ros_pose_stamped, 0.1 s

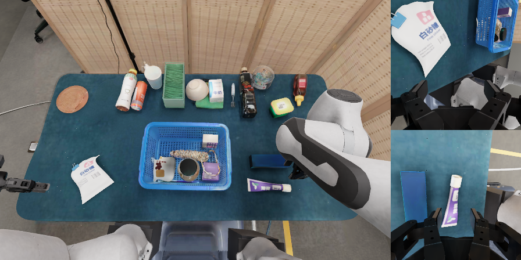R 306 -317 160, -33 -3 -94, -94 -8 33, 44. L 168 518 165, 2 -76 -65, 7 -64 76, 85. Camera 146 7 839, 38 3 -92, 9 -100 0
right_pose: {position: {x: 0.3064, y: -0.3168, z: 0.1605}, orientation: {x: 0.727, y: -0.666, z: -0.112, w: 0.125}}
right_gripper: {position: 0.0439}
left_pose: {position: {x: 0.1678, y: 0.5183, z: 0.1647}, orientation: {x: 0.907, y: 0.036, z: -0.007, w: 0.420}}
left_gripper: {position: 0.0847}

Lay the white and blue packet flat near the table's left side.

right_gripper: {position: 0.0437}
left_pose: {position: {x: 0.1675, y: 0.5231, z: 0.1639}, orientation: {x: 0.909, y: 0.034, z: -0.016, w: 0.415}}
left_gripper: {position: 0.0849}
